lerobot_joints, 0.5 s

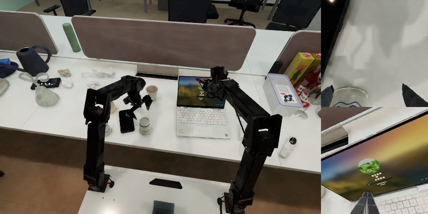R joints 17 105 92 -27 5 34, 512 -171 192, 73 12 -67, -18 -91 -37, 0. L joints -14 120 97 -64 9 -65, 394 179 47, 0 -17 -99, 78 -61 11, 87. Camera -195 -12 810, 65 9 -76, 14 -99 0
{"right_j1.pos": 17.3, "right_j2.pos": 105.5, "right_j3.pos": 92.1, "right_j4.pos": -26.9, "right_j5.pos": 4.8, "right_j6.pos": 34.0, "right_grip.pos": 0, "left_j1.pos": -14.1, "left_j2.pos": 119.7, "left_j3.pos": 96.6, "left_j4.pos": -63.7, "left_j5.pos": 8.9, "left_j6.pos": -65.3, "left_grip.pos": 99}

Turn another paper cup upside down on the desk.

{"right_j1.pos": 17.3, "right_j2.pos": 105.5, "right_j3.pos": 92.1, "right_j4.pos": -26.9, "right_j5.pos": 4.8, "right_j6.pos": 34.0, "right_grip.pos": 0, "left_j1.pos": -21.3, "left_j2.pos": 120.1, "left_j3.pos": 95.4, "left_j4.pos": -50.6, "left_j5.pos": -12.1, "left_j6.pos": -65.7, "left_grip.pos": 100}
